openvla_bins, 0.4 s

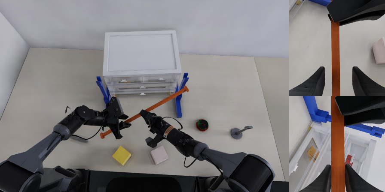R -2 77 800, -70 -47 54, -38 -40 -83, 16. L -77 110 802, 67 18 72, 35 78 -51, 33. Camera 937, 0 -41 -91

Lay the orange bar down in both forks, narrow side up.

132 110 129 130 127 143 0 96 121 109 135 117 106 116
